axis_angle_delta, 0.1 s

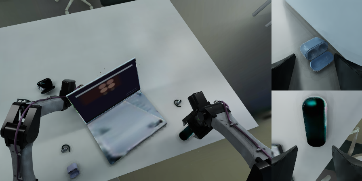R 299 -288 71, 13 -14 -98, -78 -62 -2, 63. L 426 172 18, -2 -99 -16, -100 2 4, 72. Camera 64 -19 895, 47 0 -88, 4 -100 1

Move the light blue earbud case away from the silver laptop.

right position: 0.0 0.0 0.0; rotation: -0.13 -0.98 -0.14 0.1; gripper: 6.3
left position: 0.6 -0.1 -0.1; rotation: 0.50 0.76 0.41 0.3; gripper: 7.2
